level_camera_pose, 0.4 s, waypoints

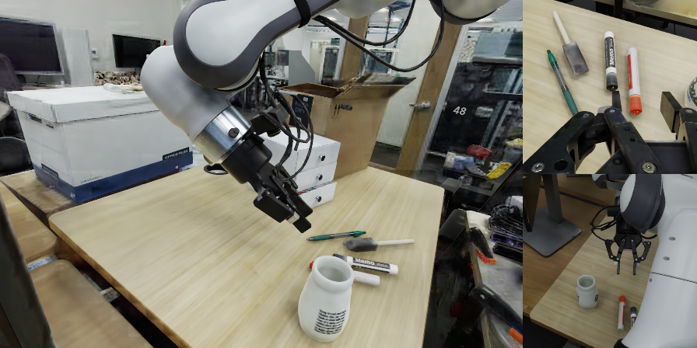R 97 243 398, 76 63 -16, -21 0 -98, 42. Camera 345, 4 39 92, 100 -10 0
R524561349576563484479500402042

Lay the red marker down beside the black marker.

R516543356551586492484500401083
